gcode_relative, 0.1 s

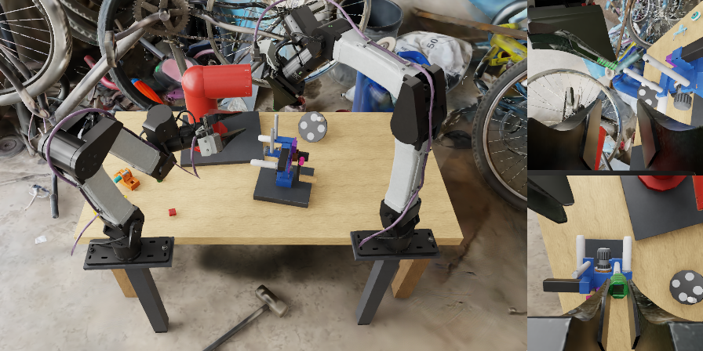R 289 -45 692, 15 63 -76, 98 -22 0, 18. L 241 52 671, 17 -98 12, -51 -19 -84, 39. Camera -578 26 1402, 66 -3 -75, -4 -100 0

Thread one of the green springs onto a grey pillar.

T1 G91 G1 X0.7 Y0.7 Z-2.4 A0.0 B0.0 C0.0 S0.0
T2 G91 G1 X0.0 Y0.0 Z0.0 A0.0 B0.0 C0.0 S39.6
